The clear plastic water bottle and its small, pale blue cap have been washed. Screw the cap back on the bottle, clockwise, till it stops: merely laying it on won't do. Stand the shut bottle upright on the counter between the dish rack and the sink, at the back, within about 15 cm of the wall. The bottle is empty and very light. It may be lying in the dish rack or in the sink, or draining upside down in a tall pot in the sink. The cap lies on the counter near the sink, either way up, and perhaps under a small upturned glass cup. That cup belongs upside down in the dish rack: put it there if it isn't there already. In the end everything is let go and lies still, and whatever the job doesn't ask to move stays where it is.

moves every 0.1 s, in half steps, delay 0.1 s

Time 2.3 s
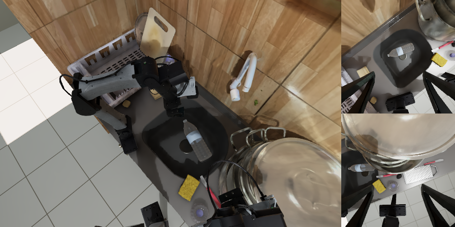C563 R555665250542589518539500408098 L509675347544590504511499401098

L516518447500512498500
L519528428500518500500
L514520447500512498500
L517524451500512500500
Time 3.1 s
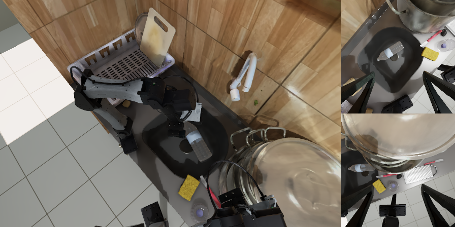C563 R555665250542589518539500408098 L513684327542591495490499401098

L520526444500512500500
L521536426500518500500
L518528445500512502500
L516530447500512500500
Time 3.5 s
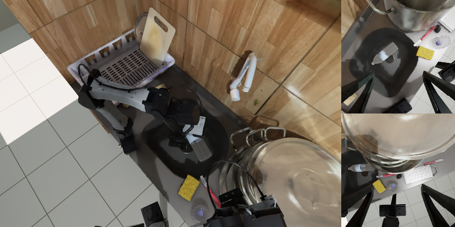C563 R555665250542589518539500408098 L515688317540591491480499402098

L517528443500514500500
L519536426502518500500
L516530445500514502500
L516530447500512500500
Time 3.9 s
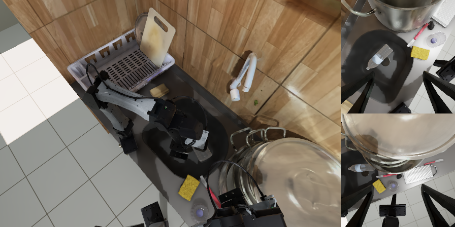C563 R555665250542589518539500408098 L517693307538592488471499404098

L515530441500514500500
L517536427500518500500
L511530442500514502500
L513528443500514500500
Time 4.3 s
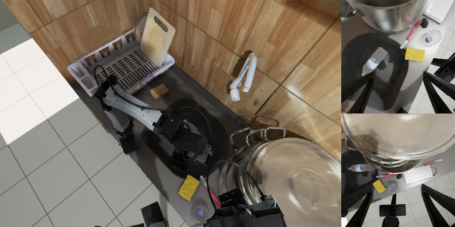C563 R555665250542589518539500408098 L519699297536592485462499407098

L516524437500516498500
L518530418499522496500
L516520437499518496500
L520514436497518494500
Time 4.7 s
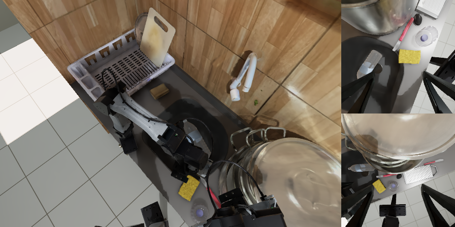C563 R555665250542589518539500408098 L520706288532593483454500411098

L523512430495520493500
L525520415495524495500
L516518433497520496500
L516518433497520496500
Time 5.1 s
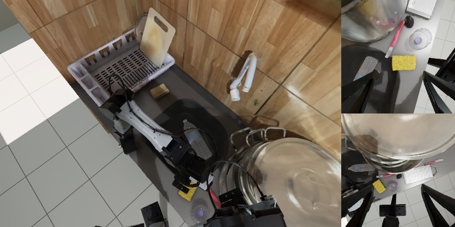C563 R555665250542589518539500408098 L522710279531593480446500416098

L517516427495522495500
L519520416495524495500
L513518429495520497500
L511516442495518497500
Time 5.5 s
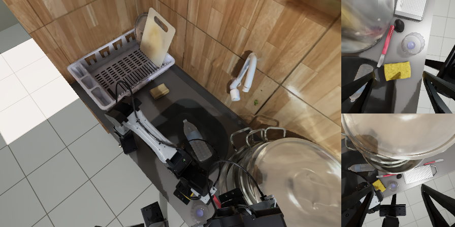C563 R555665250542589518539500408098 L524715269530593477439501421098

L510510448495516497500
L510508450495514497500
L507510452495514497500
L506508459498512498500
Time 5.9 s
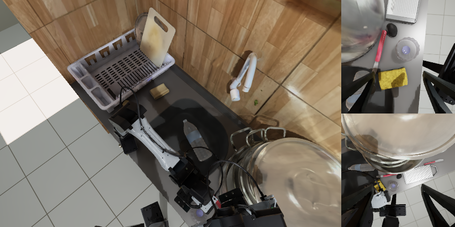C563 R555665250542589518539500408098 L525718263529592475434501425098

L505506465498512498500
L507502467498510498500
L503504469498510498500
L503504469498510498500
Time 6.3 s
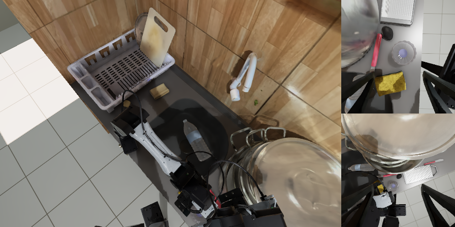C563 R555665250542589518539500408098 L525720259529592474431501428098

L501506469496510499500
L502502475496508499500
L503498481498506498500
L502498484
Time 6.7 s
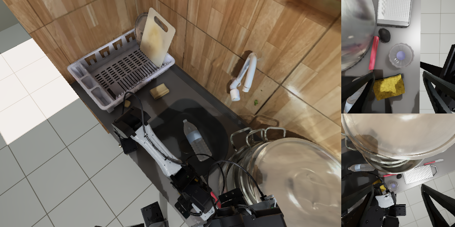C563 R555665250542589518539500408098 L525721257529592472429501429098

L502498486
L500498486
L502498488
L500498490
L499500494
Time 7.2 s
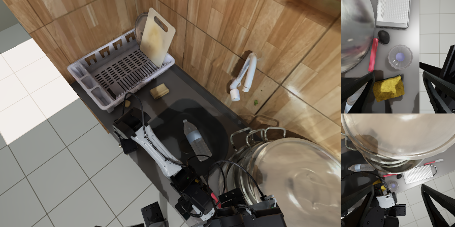C563 R555665250542589518539500408098 L526721255529591472428501430098

hold
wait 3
L506526489
L513548482
L515554479
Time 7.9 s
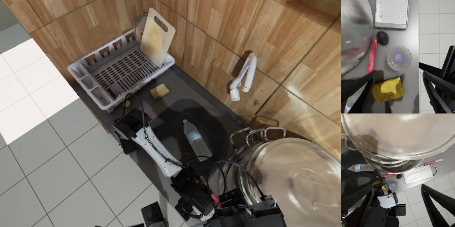C563 R555665250542589518539500408098 L526723254528591471428501431098

L515550479
L517534481
L519524481495498497500
L518520483495498497500
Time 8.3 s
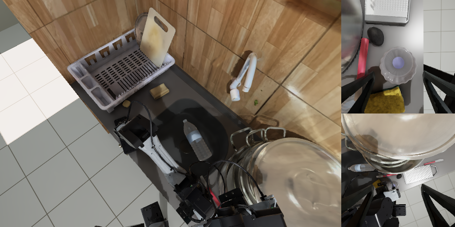C563 R555665250542589518539500408098 L527732252527592473427501431098

L512512488
L511510490
L509510493
L509514491
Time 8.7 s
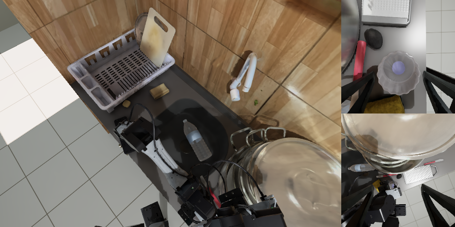C563 R555665250542589518539500408098 L529734250527592472427501431098

L509516493
L509516493
L507512493
L505506493
